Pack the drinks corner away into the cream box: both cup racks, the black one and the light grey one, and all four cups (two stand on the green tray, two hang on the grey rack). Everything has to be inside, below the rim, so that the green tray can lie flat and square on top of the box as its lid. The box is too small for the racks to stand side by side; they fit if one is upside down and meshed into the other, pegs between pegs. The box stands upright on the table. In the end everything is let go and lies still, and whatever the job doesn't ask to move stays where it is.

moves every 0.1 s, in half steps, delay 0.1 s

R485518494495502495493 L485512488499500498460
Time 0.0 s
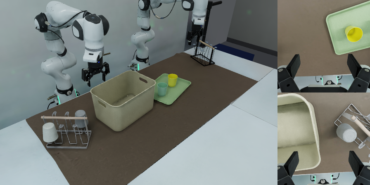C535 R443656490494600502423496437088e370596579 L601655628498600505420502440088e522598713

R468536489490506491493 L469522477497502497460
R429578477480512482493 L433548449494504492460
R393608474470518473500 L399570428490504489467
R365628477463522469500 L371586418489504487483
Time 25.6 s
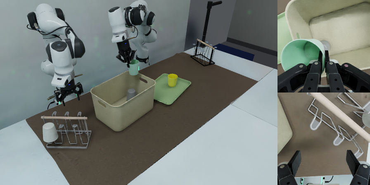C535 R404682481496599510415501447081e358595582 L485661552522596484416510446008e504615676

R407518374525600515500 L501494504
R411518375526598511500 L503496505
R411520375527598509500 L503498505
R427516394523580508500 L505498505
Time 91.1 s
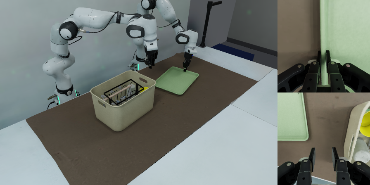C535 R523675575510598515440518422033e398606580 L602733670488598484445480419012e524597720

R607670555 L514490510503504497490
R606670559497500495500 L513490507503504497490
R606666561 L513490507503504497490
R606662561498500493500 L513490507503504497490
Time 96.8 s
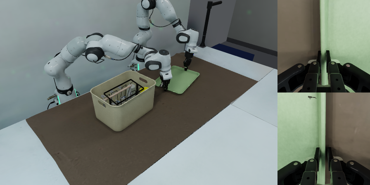C535 R552734595513597518444523420015e428638578 L604732671489598485444482419012e524597720

R499504498499502502491
R497496495499502502488 L500492500
R497488495499502502488 L498484499
R489454487499502502488 L490452489
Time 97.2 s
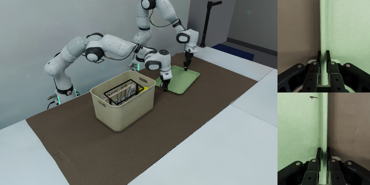C535 R552734596514597518444523420012e428638578 L604732671489598485444482419012e524597720

R478422480 L482418481
R461380467 L469376467499502502490
R445348459 L455346457
R431332457 L444332452499506502490
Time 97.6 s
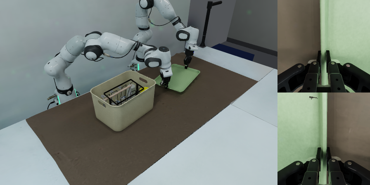C535 R552725592515598516444522420012e425634578 L603724668489598485444481419012e519596723

R422332459505504505490 L438330453499506502490
R419336462505504503490 L438334455502506501490
R420344465505504503490 L441338457502506501490
R424348467505504503490 L443340458504506501490
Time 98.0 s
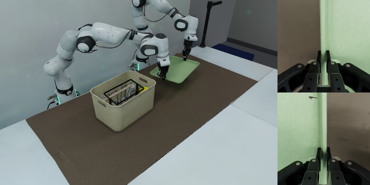C535 R543698583515598515444521420012e414620577 L595696659490598483444480420012e505595730

R424348467507504504490 L445342459503506503490
R421360463507504504490 L444354452503506503490
R419370456505504503490 L440366447504506501490
R405410438505504503490 L426406429504506501490
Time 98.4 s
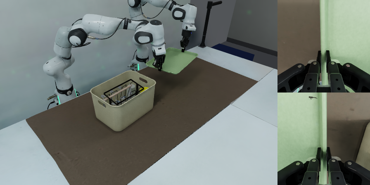C535 R536678577515598515443521421012e406612577 L588677652489598483443480420012e498596733

R388446423505504505490 L409442414504508501490
R371478410505506505490 L394476400503508503490
R358496404505506505490 L384494391503510505490
R350502402503508503490 L381502386501510504490
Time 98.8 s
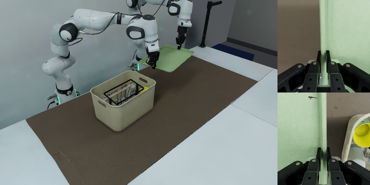C535 R523670564514598516442521421012e396606577 L575668639490598484442482421012e496596733

R350502401501508502490 L385504381501512504490
R352502401500508500490 L389504380499512504490
R357502400500508500490 L393504379501512504490
R362504404500508500490 L399504380501512504490
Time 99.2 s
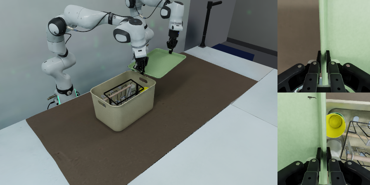C535 R503671547513598516440521423012e383600580 L557670621490598484440481422012e496596731

R366504405501508498490 L401504383500510506490
R370504406501508498490 L405504384500510506490
R371504408501506498490 L406504386501510504490
R373502409501506498490 L407504389503510505490
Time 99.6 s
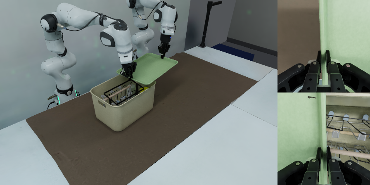C535 R485672531513598516438520424012e375597583 L540671603489598483439480424012e500596724

R375502409501506498490 L409504389503510503490
R377502410500506500490 L409502389505510503490
R377502410500506500490 L411504390505510503490
R384500414502506501490 L417502393505510503490
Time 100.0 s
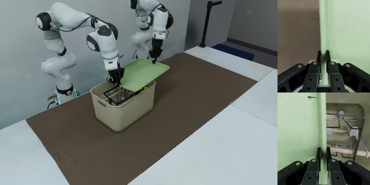C535 R467674515514598515436520426012e369596584 L525673587488598483437479425012e506596715

R391500418500506500490 L423504399505510503490
R407498430 L434502412505508503490
R417496439 L446502424505508503490
R437492456 L461502442506508502490
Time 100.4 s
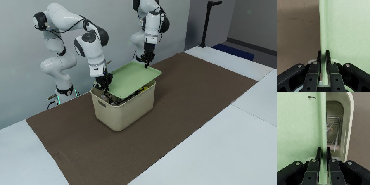C535 R453675502515598515435521427012e366595583 L511674572487598483436479427011e513599704

R450490470499502502490 L474500458506506502490
R468490487 L487498478506506502490
R482490499 L498496493506504502490
R490490506 L502496501506504502490
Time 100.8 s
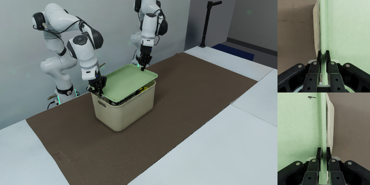C535 R446676496516598515434521428012e365595582 L507674565486597482434478428011e516602697

R492490506 L503494505506502500490
R492490506 L503494505506502500490
R492490506 L503494505506502500490
R493490504 L503496503506502500490
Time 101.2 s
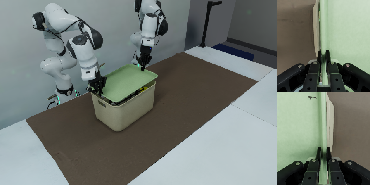C535 R446676497515598515434522428012e365595583 L506674565486598483434478428011e516602696

R495492503 L504500501
R496494499 L504504499
R497496497 L504506499
L502506501
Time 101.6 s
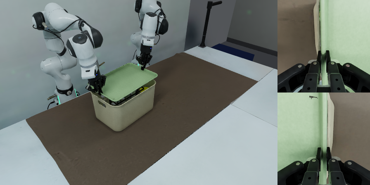C535 R445675497515598515434521428012e365595583 L507673565486598485434480428011e517603695

L501504502
L503502505
L503500505
L503500505
L503500505
L503500505
L503500505
L503500505
L503500505
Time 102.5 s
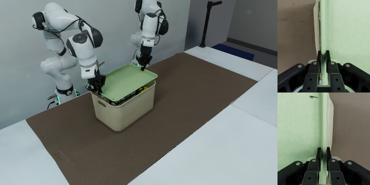C535 R445674497514598515434520428012e365595583 L507674565486598486434480428011e517603695

L503500505
L503500505
L503500505
L503500505
L503500505
R501508498 L503506505
R500512500 L503512505498502499490
R500524500498502499490 L503526503
R498536501 L503538503
R498540499496504499490 L504540501496502499490
R498540499496504499490 L504536499494504498490
R499530498496504499490 L507524498494504498490
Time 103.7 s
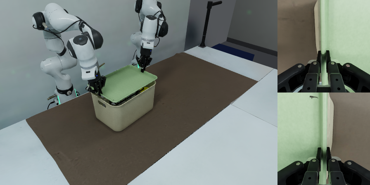C535 R445677498514598515434520428012e365595583 L506678565486598486434480428012e517603695

R499520498 L507512498494504498490
R501514498 L507504498494504498490
R501512496 L507502498496504499490
R501512498 L507502498
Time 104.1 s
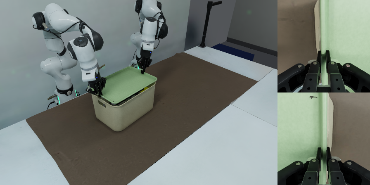C535 R445679498514598515434520428011e365595583 L506680565486598486434480428012e517603695

R499510498 L505500497
R499508498 L505498497
R497506497 L502496499
R497504497 L502494499
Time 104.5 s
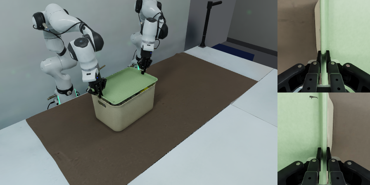C535 R445680498514598514433520428011e365595583 L507681565486598485433480428012e518603695

R497502497 L501494498
R497502497 L501494498
R494508498499502498490 L501496498
R494514498 L501500498497502497490
R492518500499502496490 L500502500
R492518500 L498504501
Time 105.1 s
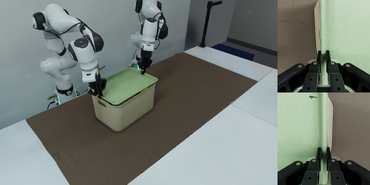C535 R445681498514598514433520428012e365595583 L507681565486598485433479428011e518603695

R493512502 L498502501
R493506502
R493506502499502496531 L499498502499502496531
R493506502501502496531 L499498502499502498531
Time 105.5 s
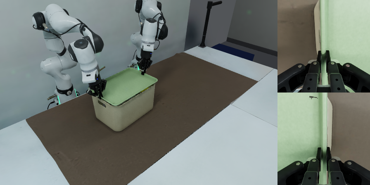C535 R445682497515598513433519428012e365595584 L507682565486598484433479429011e517603695

R493506502501502496531 L499498504501502498531
R496506509503500497519 L494496500500502500522
R502502515503498497506 L488496497499502502509
R506498516 L487498493
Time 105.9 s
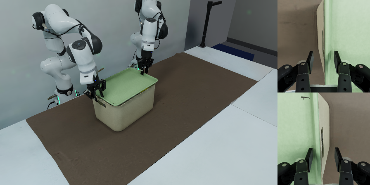C535 R443683496515598512432519430042e364595584 L509682566489598484432481429042e517603696

R507480514 L489486495
R508464510 L490472497
R486438529 L493442527
R464418550 L495416557
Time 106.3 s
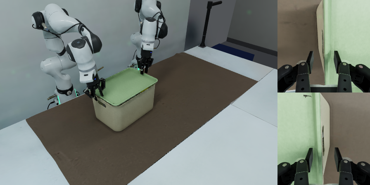C535 R443681497516598511432519429042e363595586 L508680566489598485432481429042e516602697

R429408587 L495404606
R400406614 L500404649
R400426612 L502426649
R411446601 L504448635
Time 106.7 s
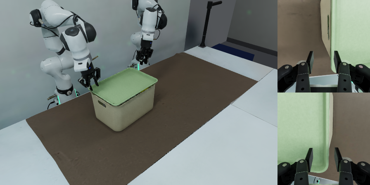C535 R434668507516598512433520429042e355595596 L508667579487598486431481430042e509598708

R441474565 L500474587
R468494535 L496494545
R487504511 L494506513
R494506500 L493508496498500508500
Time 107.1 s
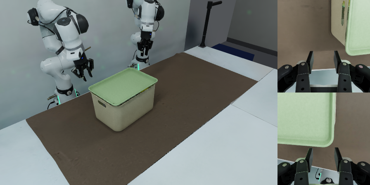C535 R425662518518598511433521429042e346597609 L509661594491598485432483429042e499596723

R497504495 L492506490498500508500
R498500493 L495502488498500506500
R500500494 L495500488
R502498494 L495498488
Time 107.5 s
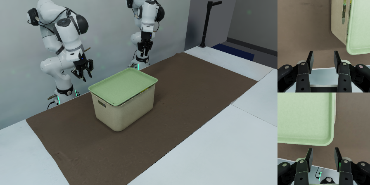C535 R425664518517598512432521429042e346597609 L508662594488598485432481429042e498596724

R502494494 L496498491
R503492495 L496498493
R503492497 L495496495
R501496498 L495496495
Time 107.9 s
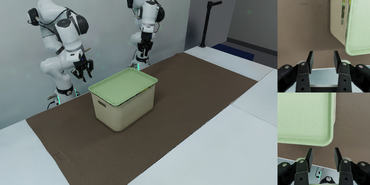C535 R425663518517598513433521429042e347596608 L508663594488598484432480429042e499596723

L497496497
L499496498
hold
hold
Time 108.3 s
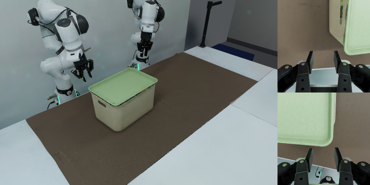C535 R425663517517598513433521429042e347596608 L508662593488598484432480430042e499596723

hold
hold
hold
hold
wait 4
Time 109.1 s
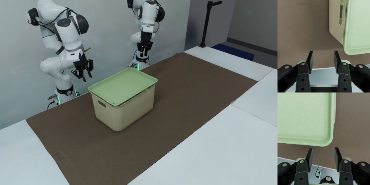C535 R425663517517598513433521429042e347596608 L508662593487598484432480430042e499596723

hold
hold
hold
hold
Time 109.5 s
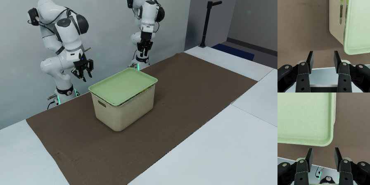C535 R425663517517598513433521429042e347596608 L508662593487598484432480430042e499596723

hold
hold
hold
hold
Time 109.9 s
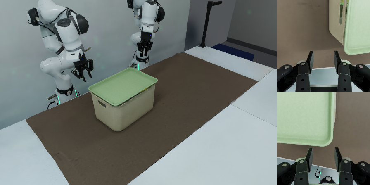C535 R425663517517598513433521429042e347596608 L508662593487598484432480430042e499596723

hold
hold
hold
hold
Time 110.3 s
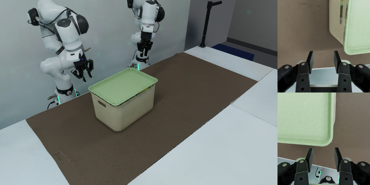C535 R425663517517598513433521429042e347596608 L508662593487598484432480429042e499596723

done
